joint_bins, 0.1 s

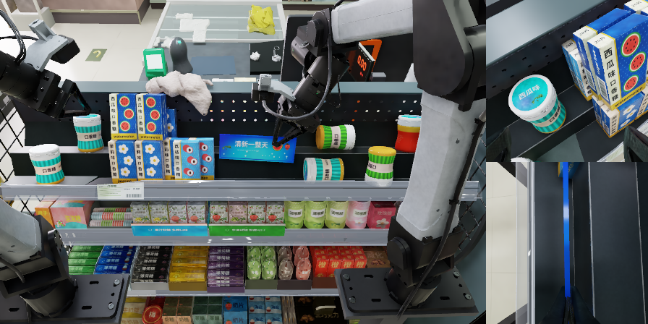R joints 18 104 75 -62 -32 -67, 278 -94 97, -18 50 -85, 97 -3 -23, 2. L joints 20 74 60 -53 30 47, 298 301 178, 51 -35 -79, -55 -84 2, 77. Camera -244 -3 551, 71 -3 -70, -3 -100 1

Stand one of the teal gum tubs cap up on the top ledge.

128 128 128 128 128 128 0 129 130 127 130 127 126 202
